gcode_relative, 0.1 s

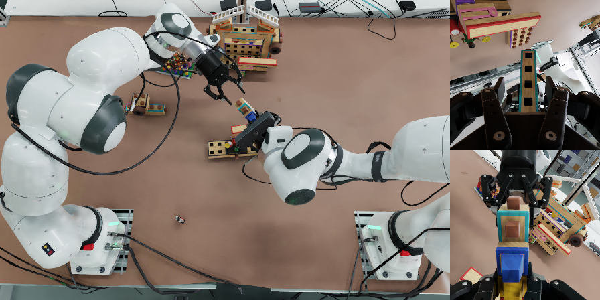R 342 -27 239, 83 24 -51, 50 -74 45, 32. L 420 29 234, -61 -66 -44, 49 -75 44, 55. Camera -49 58 1044, 33 1 -95, 1 -100 -1

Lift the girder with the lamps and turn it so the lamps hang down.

T1 G91 G1 X0.1 Y-0.7 Z-0.2 A-0.2 B0.1 C0.1 S0.0
